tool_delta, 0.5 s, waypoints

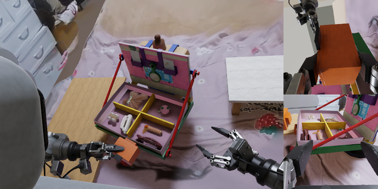R 64 618 339, -66 20 73, 72 -11 68, 75. L -213 664 345, 99 7 -8, -7 99 10, 47. Camera 860, -16 74 66, 98 22 0

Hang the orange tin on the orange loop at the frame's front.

R500500500500500500501 L485525458506494492455
